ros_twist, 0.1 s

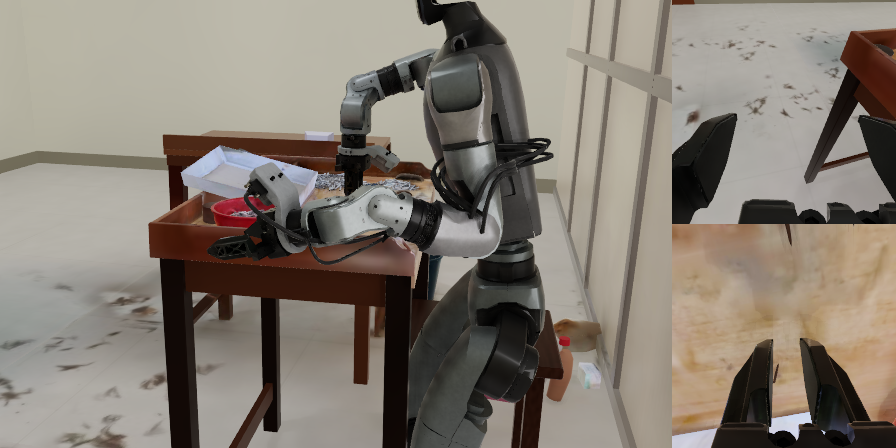R 223 -253 37, 0 0 -100, 14 99 0, 16. L 287 214 84, 92 -24 -30, -24 -97 4, 82. Camera -68 1071 367, 23 -93 -27, -97 -24 1

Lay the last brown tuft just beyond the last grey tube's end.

right_twist: {linear: {x: 0.115, y: -0.022, z: -0.021}, angular: {x: 0.02, y: 0.01, z: -0.37}}
right_gripper: {position: 0.017}
left_twist: {linear: {x: 0.000, y: 0.000, z: 0.000}, angular: {x: 0.00, y: 0.00, z: 0.00}}
left_gripper: {position: 0.082}
